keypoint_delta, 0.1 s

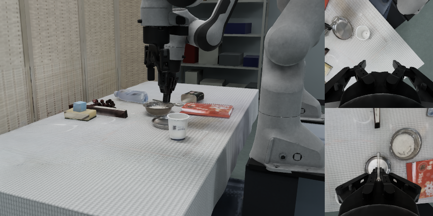R 17 295 1241, -11 99 6, 45 0 89, 8. L -17 175 950, -1 100 0, 36 0 -93, 85. Camera 399, 0 26 97, 100 0 0

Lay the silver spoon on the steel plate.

R498501500502500507496500493 L500500500499500504502500496
